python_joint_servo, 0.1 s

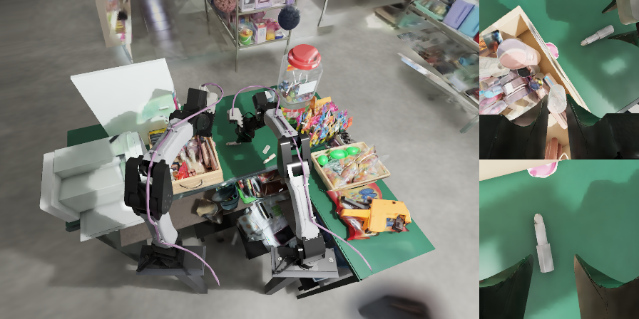R joints 15 149 131 -52 -46 -70, 515 14 44, 4 76 -65, 100 2 9, 43. L joints -12 100 84 -33 2 2, 439 132 174, 64 -17 -75, -26 -97 0, 17. Camera -175 13 937, 54 -1 -84, 1 -100 2
right.servo_j([0.266, 2.595, 2.286, -0.906, -0.808, -1.216])
right.gripper.move(0.043)
left.servo_j([-0.213, 1.737, 1.458, -0.572, 0.036, 0.041])
left.gripper.move(0.017)

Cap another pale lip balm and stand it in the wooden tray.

right.servo_j([0.261, 2.558, 2.242, -0.906, -0.840, -1.319])
left.servo_j([-0.211, 1.724, 1.441, -0.573, 0.037, 0.046])
left.gripper.move(0.000)
